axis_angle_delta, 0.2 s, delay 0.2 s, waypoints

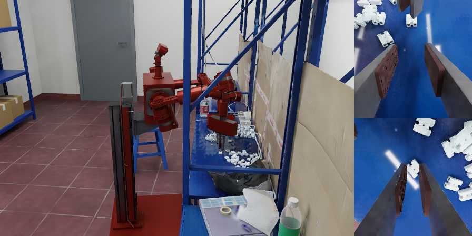R 389 -203 39, -1 0 -100, 66 -75 -1, 14. L 402 -128 38, -13 -68 -72, -98 18 0, 29. Base. Camera -22 -1785 804, 10 93 -34, 99 -10 0

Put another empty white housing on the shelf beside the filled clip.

right position: 0.4 4.0 0.0; rotation: -0.01 0.00 -1.00 41.5; gripper: 1.4
left position: 3.2 11.7 1.0; rotation: 0.98 -0.19 -0.02 21.3; gripper: 2.7
base: 0.0 0.0 0.0
